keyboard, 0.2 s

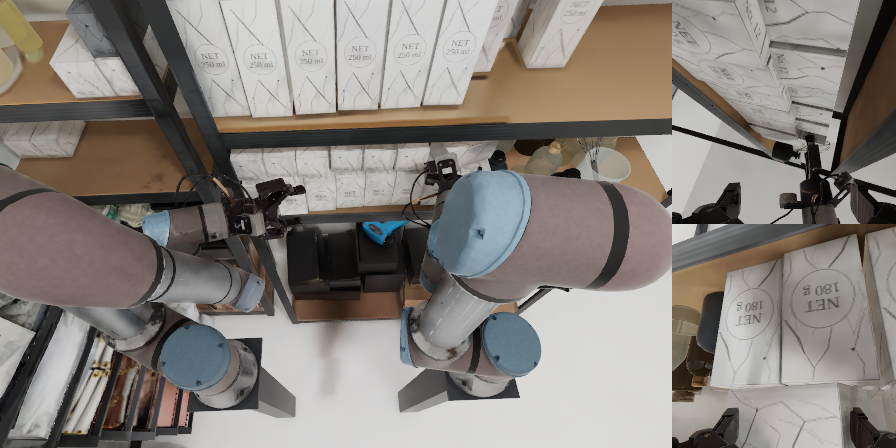R 293 727 586, 30 35 89, -95 0 32, 88. L -85 696 452, 90 25 36, 15 -94 30, 88. Camera 876, -1 86 50, 100 2 0

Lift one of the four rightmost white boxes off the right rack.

R> d29 s11 k1 e6 j1
